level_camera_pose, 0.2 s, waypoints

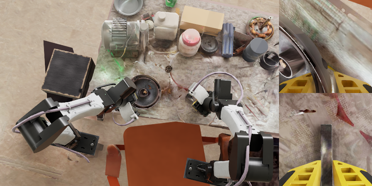R 247 1103 226, -32 91 27, 65 0 76, 13. L -39 1093 237, 37 91 21, -82 42 -39, 18. Camera 1114, 0 97 24, 100 0 0
R562776306468591527565500576013 L490773309537591521418542461018

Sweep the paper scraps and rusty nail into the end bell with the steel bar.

R562777306470592526565500576000 L492774307541590516419544462000
